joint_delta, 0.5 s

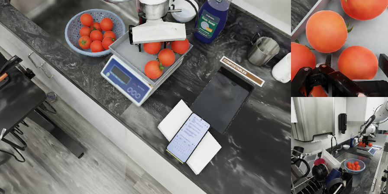R joints -38 40 -6 -95 4 140 -89, 514 -483 98, 4 -8 -100, -68 73 -9, 78. Camera 135 -717 672, 35 22 -91, 63 -78 6

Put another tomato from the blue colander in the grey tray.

R515441495467489471507499
